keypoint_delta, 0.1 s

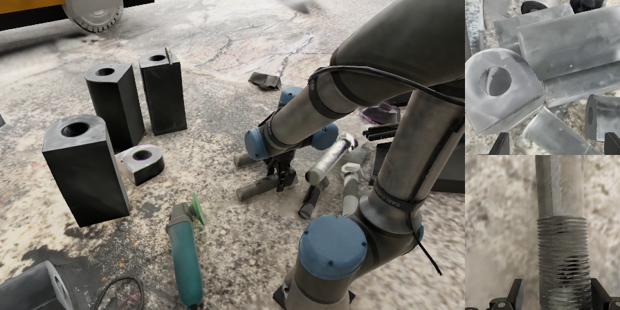R 135 679 697, -11 99 -5, -39 0 92, 63. L -673 298 24, -30 90 32, 71 -1 70, 88. Camera 713, 0 63 78, 100 0 0

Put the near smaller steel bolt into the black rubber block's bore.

R500502499501500495498500503
